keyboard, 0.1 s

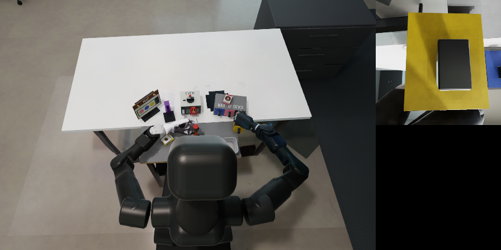R 284 1114 645, 8 52 85, -100 -1 9, 43, tips 1 88 169, 0 149 180, -12 94 122, -29 102 125, -46 106 121. L 23 1044 515, 83 2 -56, 56 -1 83, 22, tips -2 107 157, -2 155 162, 11 110 106, 31 106 108, 49 108 108. Camera 1174, -1 89 46, 100 1 0

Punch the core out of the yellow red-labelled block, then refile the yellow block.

R> x43 L> f1 x22
